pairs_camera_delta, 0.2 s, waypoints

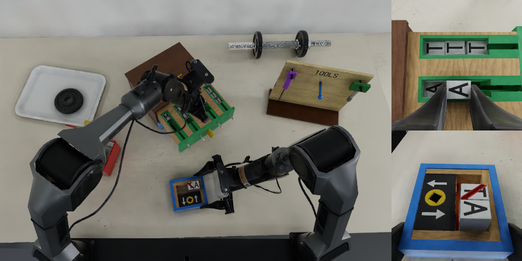R 18 173 843, -81 37 46, -20 -91 38, 88. L 10 -83 838, 40 7 91, 58 75 -31, 22. Camera 865, 1 -38 -92

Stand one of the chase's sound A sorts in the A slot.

R: position x=+7 y=+4 z=+10 rotation rx=+0.5 ry=+2.2 rz=-1.1 grip=-12 | L: position x=+1 y=-3 z=-6 rotation rx=+0.5 ry=+0.5 rz=-0.3 grip=-10
